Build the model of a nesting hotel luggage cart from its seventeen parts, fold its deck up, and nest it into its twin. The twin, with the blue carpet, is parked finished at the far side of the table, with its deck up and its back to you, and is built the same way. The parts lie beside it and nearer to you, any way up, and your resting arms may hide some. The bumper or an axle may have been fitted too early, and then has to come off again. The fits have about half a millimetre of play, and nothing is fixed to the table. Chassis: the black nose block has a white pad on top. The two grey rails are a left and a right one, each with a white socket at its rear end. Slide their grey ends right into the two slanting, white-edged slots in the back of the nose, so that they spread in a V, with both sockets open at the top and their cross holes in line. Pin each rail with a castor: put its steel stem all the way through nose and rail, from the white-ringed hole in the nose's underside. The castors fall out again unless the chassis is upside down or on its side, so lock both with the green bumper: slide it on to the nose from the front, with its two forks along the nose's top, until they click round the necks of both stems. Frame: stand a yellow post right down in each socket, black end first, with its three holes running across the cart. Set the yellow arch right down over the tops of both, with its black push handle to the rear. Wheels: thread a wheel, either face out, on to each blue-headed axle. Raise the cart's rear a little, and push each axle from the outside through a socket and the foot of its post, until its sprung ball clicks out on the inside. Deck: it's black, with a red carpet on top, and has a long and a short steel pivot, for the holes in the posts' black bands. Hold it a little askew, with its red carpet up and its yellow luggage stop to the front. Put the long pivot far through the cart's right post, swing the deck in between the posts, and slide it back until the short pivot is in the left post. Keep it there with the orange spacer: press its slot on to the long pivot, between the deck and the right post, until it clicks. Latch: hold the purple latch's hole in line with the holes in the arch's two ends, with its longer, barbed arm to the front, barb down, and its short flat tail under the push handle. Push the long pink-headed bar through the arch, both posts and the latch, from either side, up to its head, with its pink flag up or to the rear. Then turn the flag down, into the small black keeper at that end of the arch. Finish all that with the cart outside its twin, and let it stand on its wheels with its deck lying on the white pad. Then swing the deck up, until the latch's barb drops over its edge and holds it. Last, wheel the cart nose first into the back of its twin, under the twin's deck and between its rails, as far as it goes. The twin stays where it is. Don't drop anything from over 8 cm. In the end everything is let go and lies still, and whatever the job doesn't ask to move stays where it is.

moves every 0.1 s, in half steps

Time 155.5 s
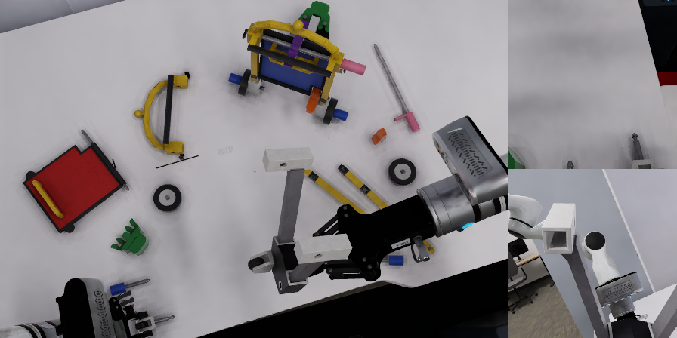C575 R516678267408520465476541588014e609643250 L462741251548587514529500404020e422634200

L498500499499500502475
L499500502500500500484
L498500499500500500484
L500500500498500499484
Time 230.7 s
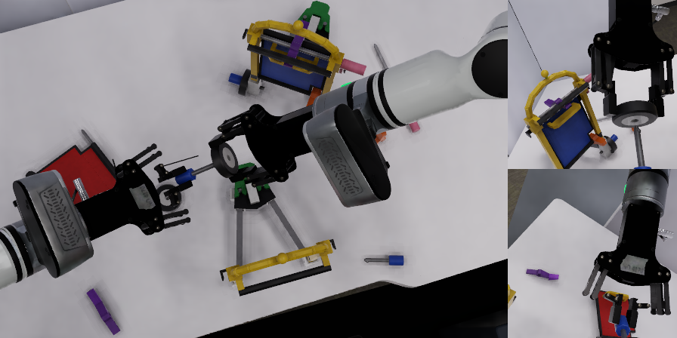C575 R493679298425566492451452573043e592638269 L481687294573547549542526413014e413605223

hold
L504496501498500499490
L504492499496500499490
L506492500
L504496501e495506488
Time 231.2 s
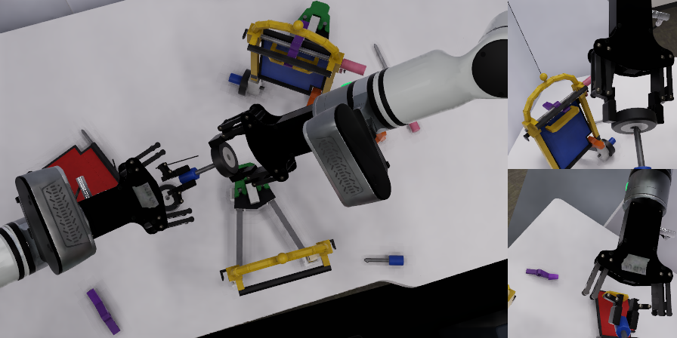C575 R494679298425566492451452573043e592638269 L482686295573548548542524412014e413604223

L506496502e495510486
L504500499
L504498499
L506498500
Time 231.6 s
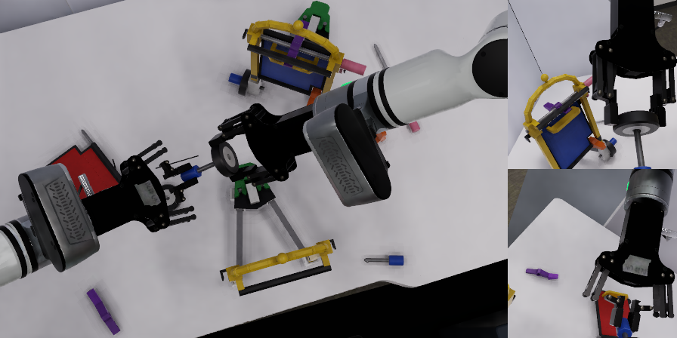C575 R494679298425566493451452573043e592638269 L483686295573548549542524413014e412605222

L504496499
L504496499
L504496499
L504498499
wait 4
L510494503
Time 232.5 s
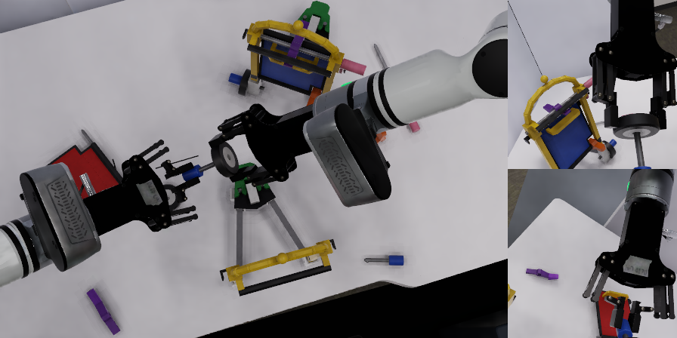C575 R494679298425566492451452573043e592638269 L484685295573548548542524413014e412605222

L517490505
L521488508
L521488508
L515490506
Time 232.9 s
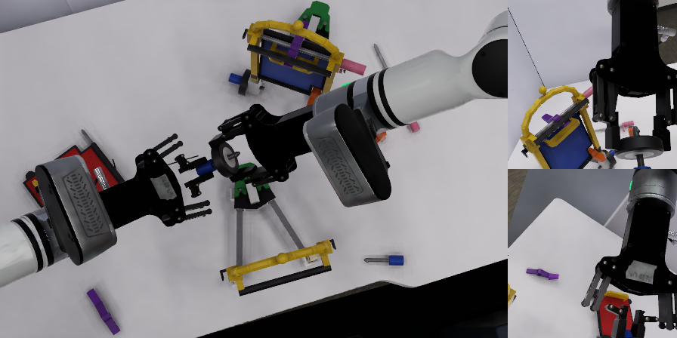C575 R494679298425566492451452573043e592638269 L488683296574548548542524412014e413604223

L509494505
L505498504
L503498503
hold
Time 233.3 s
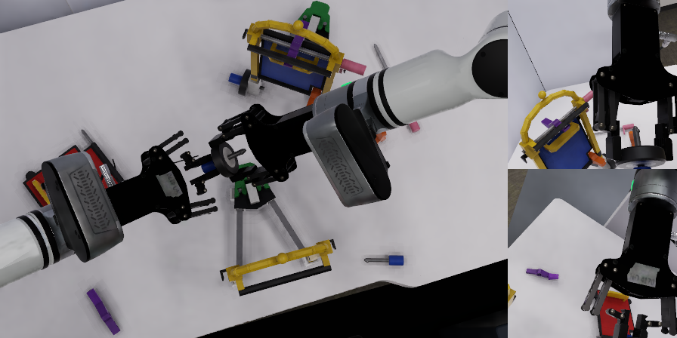C575 R494679298425566492451452573043e592638269 L489682297574548548542524412014e413603224

hold
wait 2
R500500500500500500514
R500500500500500500513
R501500498500500500512
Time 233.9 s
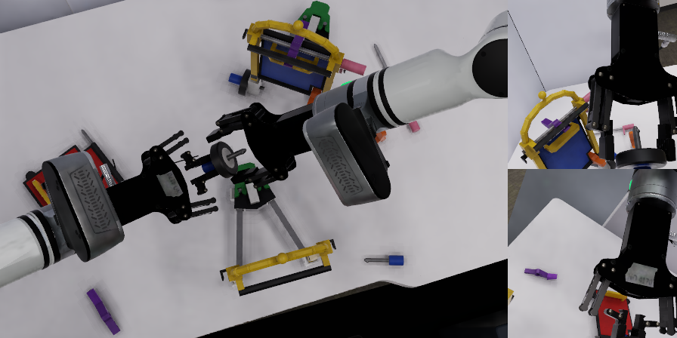C575 R493679299425565493451452573054e592638269 L489682297574548548542524412014e413603224

R503502497
hold
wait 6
R512488501
R526476505
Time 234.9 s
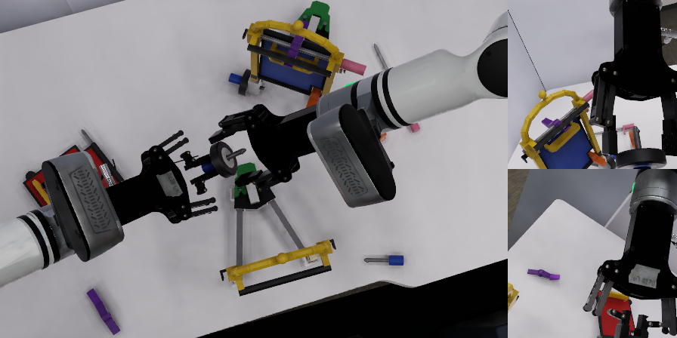C575 R495678298425566492451452573055e593637269 L489682297573548548542524412014e413603224

R542472507501498502475
R553476504503498503476
R573500498507494506484 L496508491499498510490
R590518490512488510500 L491518481497494518490
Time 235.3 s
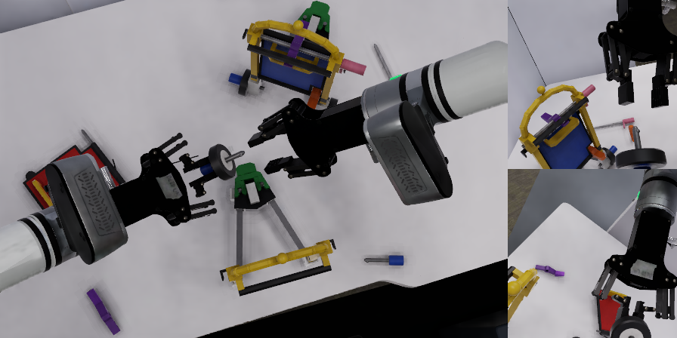C575 R507675298423563491449446567032e602637266 L489683296571551549542525413014e412602223

R607548482505492505500 L484532462495492534490
R610564477 L475546449493488548490
R601586472488508490500 L469568433486490552490
R592596467478516483500e521516448 L461588423479490552490
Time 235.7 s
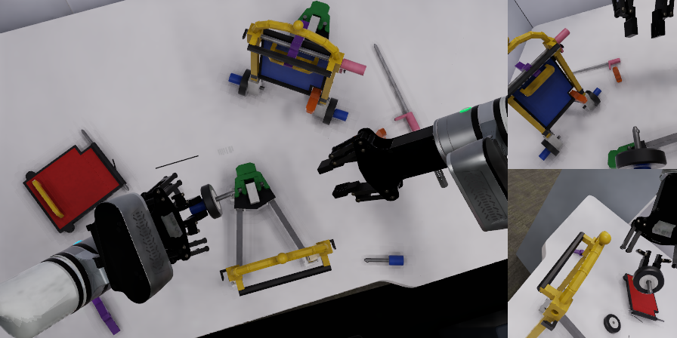C575 R527689293424564490448449568032e612640255 L483695284547574548539532413014e411598222

R580604464472520480500e508518455 L464604421468500533490e518516532
R573608462471522477500 L478608423460508510490e527514545
R545590467474520480500 L481588447462500494490
R521570477481518486500 L496564463470502488490
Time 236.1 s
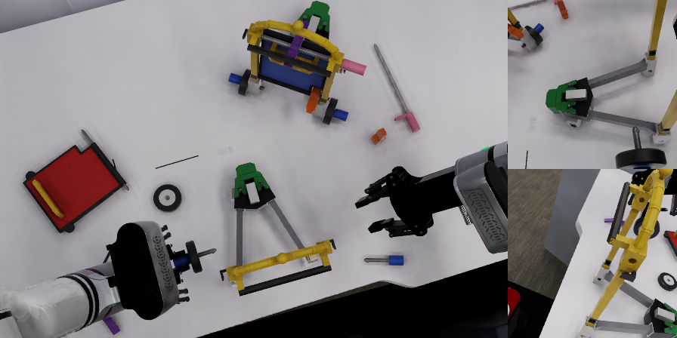C575 R539708286432572487452470583032e612643248 L478713272540587529530517406014e415602228

R508560479482518489500 L496558470471500486490
R510562478482518489500 L496568462467500483490e505598454
R480572474480522490500 L507572452465500478490e517610455
R453582468474528489500 L514568448463500475490e531604471
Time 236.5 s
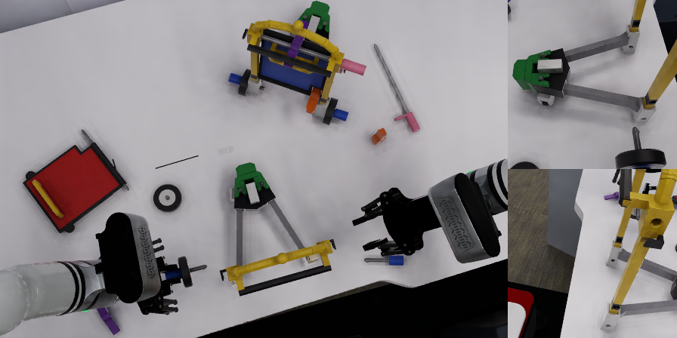C575 R539722281437576487464486592032e608646245 L474726266546588512527499404014e417615223

R445566472479522494500 L515554463476498483490
R453548483488514497500 L511542484490500493490
R465538490494508498500 L509538490495500496490
R467532491496504499500 L507536496
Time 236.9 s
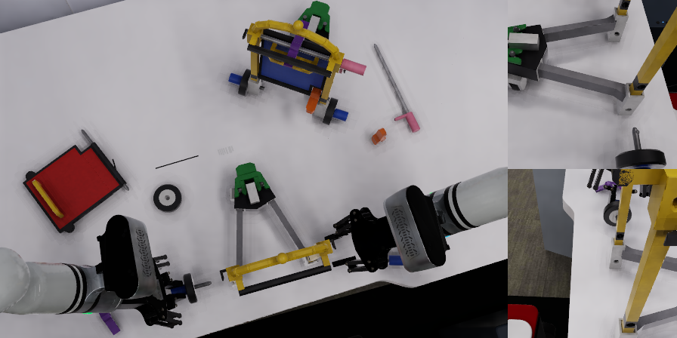C575 R531732278437577486472495596032e601649244 L475735263550587505527490404014e422625223

R472528494 L507520498
R474526495 L507506498
R485516496
R494504498
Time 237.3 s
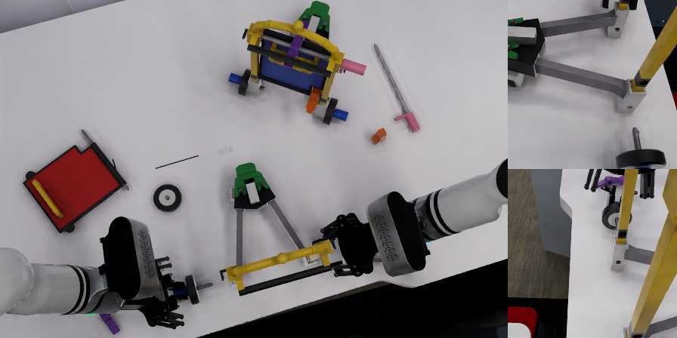C575 R527736277437577486473495596032e597650245 L475736263550586505527490404014e424627223

hold
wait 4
R490510499
R482520497
R479524494499498502492
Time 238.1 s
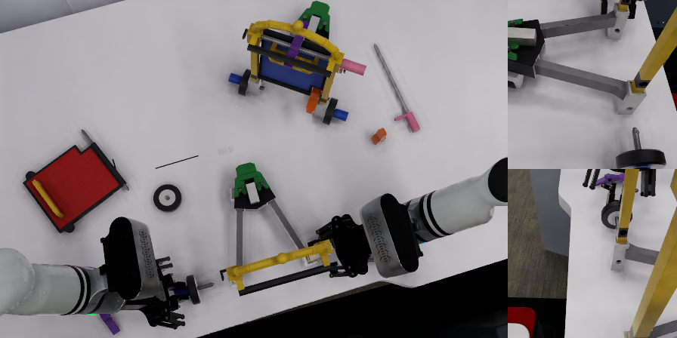C575 R525738276438577486473495596031e595650245 L476736263550586505527490404014e424627222

R481522495499498502492
R486510498500500500495
R492502498e504498507
R498500499500500500475e509496507
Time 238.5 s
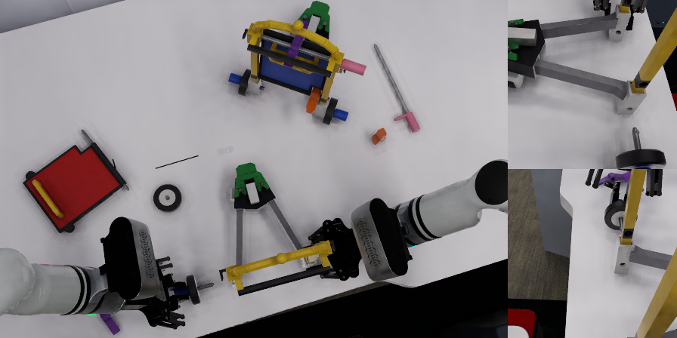C575 R523740276437577486472495596021e594650247 L476736263550586505527490404014e424627222

R503500503500500500475
R500500500500500500484
R500500500500500500484
R498500499499500502484
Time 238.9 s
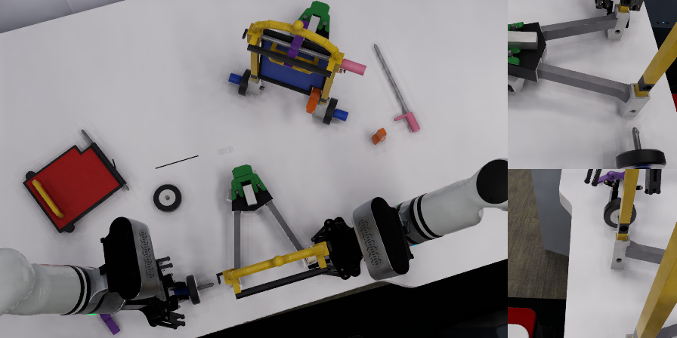C575 R523740276437577486472495596017e594650247 L476736263550586505527490404014e424627222

hold
hold
hold
hold
R499494502494500498490 L506500502
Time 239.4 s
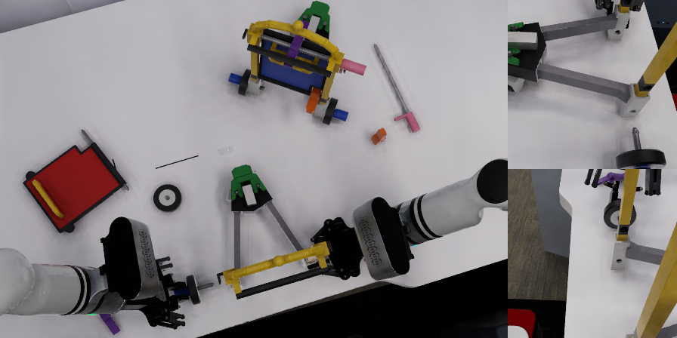C575 R523740276437576485472496596017e594649248 L476736263551586505527490404014e424627223

R499490502490500497490 L513500504
R501488504490500497490 L515500504
R501488502488500497490 L515500504
R499488502488500497490 L510500503
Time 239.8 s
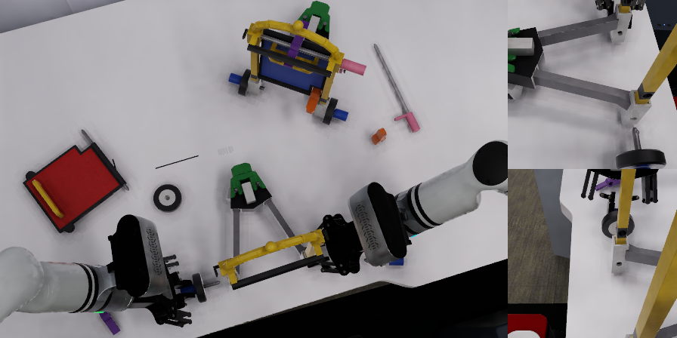C575 R523738276439576479472504596017e593648252 L478736264551586505528490404014e425627223

R499488502490498497490 L506500502
R502492501e505490520
Re507494510
R504500501
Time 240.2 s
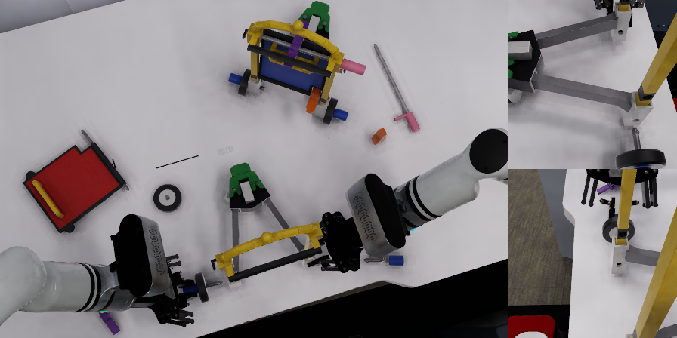C575 R523737276440576476472507596017e593646256 L479736264551586505527490404014e425628223

hold
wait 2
L503504497502496499490
L507506496505496495490
L507508491505496495490
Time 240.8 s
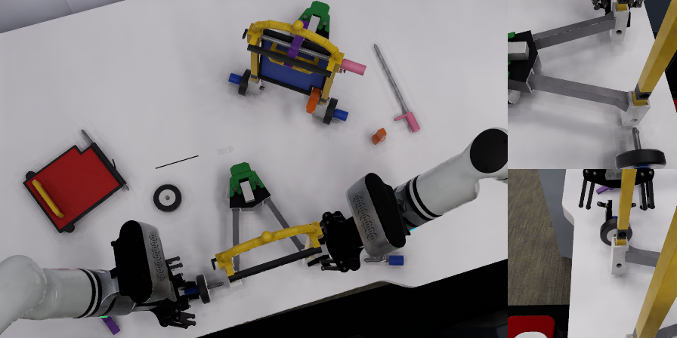C575 R523737276440576476472507596017e593646256 L479737263552585508528492404014e424628222

L507506496505496495490
L507502498
hold
hold
